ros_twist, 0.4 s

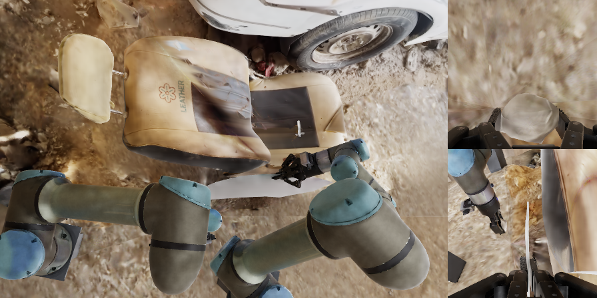R 403 -348 359, -33 59 -74, 94 25 -22, 6. L 187 -125 105, -1 4 -100, -41 91 4, 67. Camera 145 37 1481, 26 -14 -95, 22 -95 20

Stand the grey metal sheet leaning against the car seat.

right_twist: {linear: {x: 0.039, y: -0.009, z: -0.028}, angular: {x: 0.03, y: 0.12, z: 0.01}}
right_gripper: {position: 0.000}
left_twist: {linear: {x: 0.021, y: -0.020, z: -0.015}, angular: {x: 0.00, y: 0.00, z: 0.00}}
left_gripper: {position: 0.050}
